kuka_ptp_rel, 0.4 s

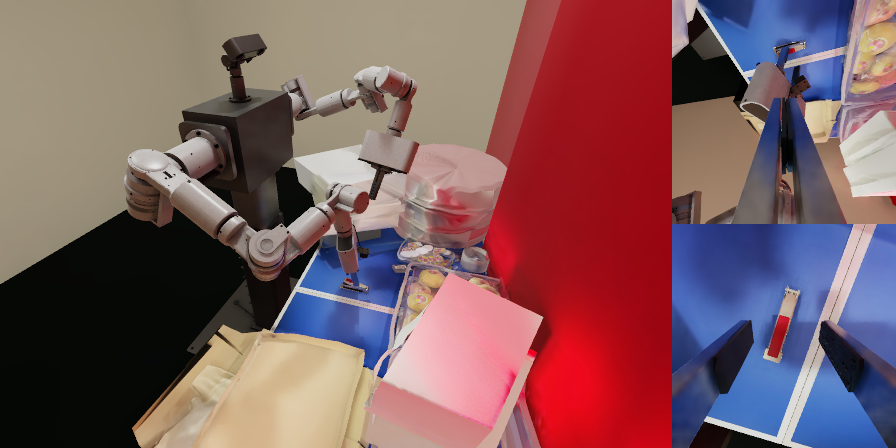R joints -26 82 24 -84 55 95 46, 424 -124 73, 18 12 -98, 33 -94 -6, 55. L joints -24 101 15 -43 -145 78 -127, 439 -23 316, -15 -48 -87, 97 -23 -4, 0. Camera 634 -874 803, -29 77 -56, 94 35 0

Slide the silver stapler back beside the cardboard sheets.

R: PTP_REL {A1 -0.35, A2 5.55, A3 0.15, A4 4.59, A5 -6.13, A6 3.57, A7 14.00}
R: GRIP(46.4)
